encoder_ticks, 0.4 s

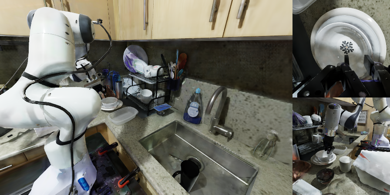R joints 61 31 1 -105 -32 133 21, 362 538 272, 33 -16 -93, -82 44 -36, 30. Camera -14 -397 702, 63 66 -41, 73 -69 2
2739,2403,2062,855,1685,3561,2290,30

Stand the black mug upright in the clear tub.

2659,2249,2073,627,1707,3667,2188,31
